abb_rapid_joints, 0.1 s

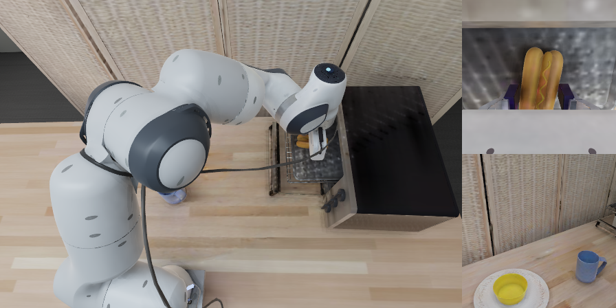R joints -13 30 -32 -113 20 139 -102, 445 -434 163, 0 -5 -100, -100 2 0, 48. Camera 0 -249 927, 46 8 -89, 4 -100 -7
MoveAbsJ [-13.0,29.7,-32.3,-112.8,19.9,139.0,-101.8], vmax, fine, tool0;
g_MoveTo 47.6;

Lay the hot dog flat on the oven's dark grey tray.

MoveAbsJ [-14.9,34.4,-30.8,-109.4,21.2,140.2,-102.6], vmax, fine, tool0;
g_MoveTo 42.4;
